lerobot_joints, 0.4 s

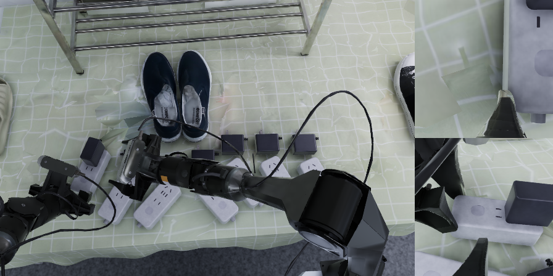R joints 56 113 -64 -27 -20 12, 267 165 105, 37 80 -47, 93 -33 15, 83. L joints 11 71 -17 -51 20 76, 228 283 34, 44 -16 -88, -39 -92 -3, 50. Camera -3 -6 854, 39 -2 -92, -7 -100 0
{"right_j1.pos": 55.7, "right_j2.pos": 112.9, "right_j3.pos": -63.7, "right_j4.pos": -27.2, "right_j5.pos": -20.1, "right_j6.pos": 11.8, "right_grip.pos": 82, "left_j1.pos": 10.6, "left_j2.pos": 71.3, "left_j3.pos": -16.8, "left_j4.pos": -51.2, "left_j5.pos": 20.1, "left_j6.pos": 76.3, "left_grip.pos": 50}

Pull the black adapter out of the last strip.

{"right_j1.pos": 54.3, "right_j2.pos": 122.8, "right_j3.pos": -71.3, "right_j4.pos": -29.3, "right_j5.pos": -27.5, "right_j6.pos": 21.3, "right_grip.pos": 83, "left_j1.pos": 10.6, "left_j2.pos": 70.5, "left_j3.pos": -16.2, "left_j4.pos": -50.4, "left_j5.pos": 21.8, "left_j6.pos": 75.5, "left_grip.pos": 48}
